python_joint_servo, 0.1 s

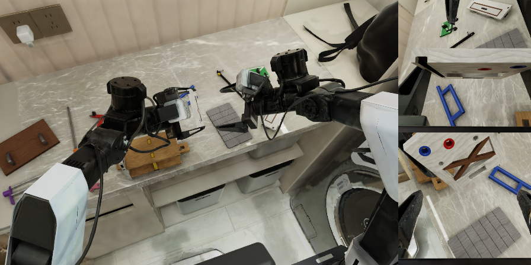R joints 7 107 -74 5 45 -41, 422 -166 163, 44 76 -47, 89 -43 13, 99. L joints -36 135 -115 2 -38 55, 441 -98 165, 20 -92 -33, -85 1 -53, 90. Camera 81 10 675, 49 -16 -85, -31 -95 0
right.servo_j([0.117, 1.862, -1.291, 0.088, 0.777, -0.720])
right.gripper.move(0.099)
left.servo_j([-0.632, 2.362, -2.007, 0.041, -0.672, 0.957])
left.gripper.move(0.090)

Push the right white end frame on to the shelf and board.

right.servo_j([0.135, 1.908, -1.364, 0.135, 0.789, -0.883])
right.gripper.move(0.100)
left.servo_j([-0.635, 2.357, -2.001, 0.036, -0.671, 0.958])
left.gripper.move(0.049)
